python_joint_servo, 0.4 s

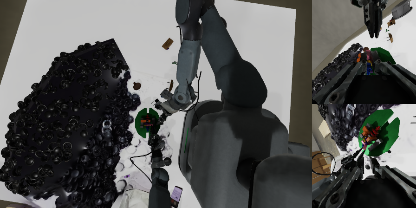R joints 18 30 -120 131 146 28 2, 230 -82 249, 33 55 -77, -39 -66 -64, 18. L joints 23 -43 83 -94 4 -22 -28, 263 -56 219, 31 -93 -22, -82 -14 -55, 11. Camera 246 -89 1187, 2 -12 -99, -99 -16 0
right.servo_j([0.313, 0.523, -2.089, 2.280, 2.542, 0.496, 0.029])
right.gripper.move(0.018)
left.servo_j([0.409, -0.743, 1.456, -1.646, 0.065, -0.384, -0.494])
left.gripper.move(0.011)

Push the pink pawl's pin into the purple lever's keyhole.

left.servo_j([0.393, -0.725, 1.417, -1.651, -0.138, -0.471, -0.317])
left.gripper.move(0.000)
